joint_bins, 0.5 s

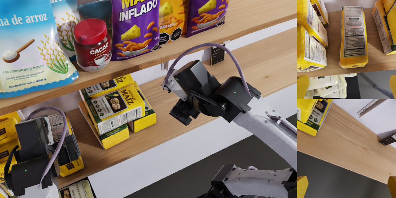R joints 23 55 67 -66 27 -17, 238 -209 284, 67 -20 -71, 32 -79 52, 94. L joints -6 55 56 -50 0 -2, 269 203 233, 65 -6 -76, -8 -100 1, 94. Camera -175 119 915, 56 -27 -78, -43 -90 0

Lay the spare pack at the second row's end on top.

86 128 152 103 97 133 255 113 153 97 192 116 118 254
